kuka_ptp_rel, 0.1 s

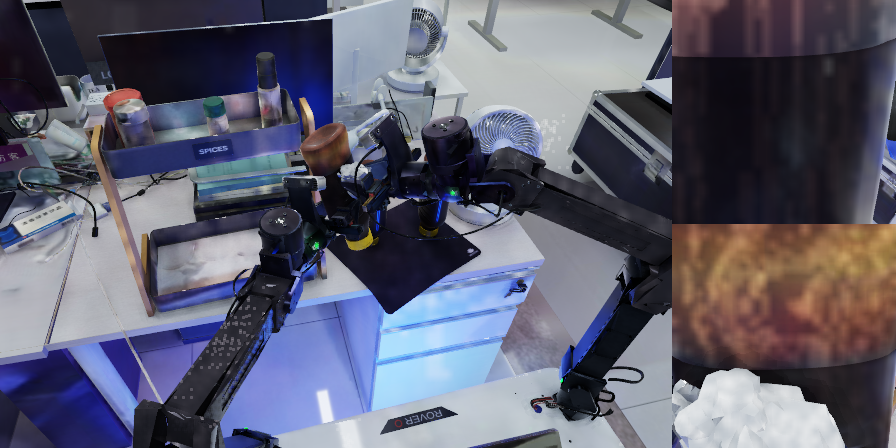R joints 54 89 102 -32 10 4, 296 60 397, 68 65 -34, 70 -72 0, 44. L joints -29 62 49 15 15 -19, 314 76 329, 71 -71 0, -66 -66 35, 56. Camera -286 236 867, 71 -17 -69, -24 -97 0

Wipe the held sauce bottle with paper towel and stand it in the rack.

R: PTP_REL {A1 0.14, A2 -0.20, A3 -0.43, A4 0.10, A5 0.12, A6 0.04}
R: GRIP(0.0)
L: PTP_REL {A1 -0.04, A2 -0.09, A3 -0.05, A4 -0.05, A5 -0.08, A6 0.00}
L: GRIP(15.6)
